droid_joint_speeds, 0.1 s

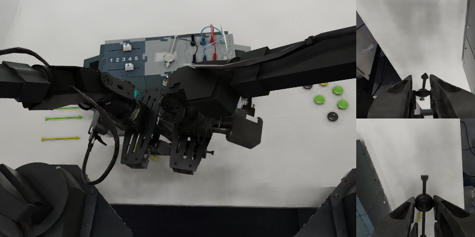R joints 69 15 27 -1 52 171, 119 28 113, -3 -6 -100, -98 19 2, 20. L joints -40 -8 63 -55 32 -71, 123 70 109, -10 -47 -87, 98 -20 -1, 21. Camera -105 6 706, 44 9 -90, 3 -100 -8

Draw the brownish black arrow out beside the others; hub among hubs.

[0.00, 0.00, 0.00, 0.00, 0.00, 0.00, 0.76, 0.00, 0.00, -0.01, -0.01, -0.01, -0.01, 0.78]
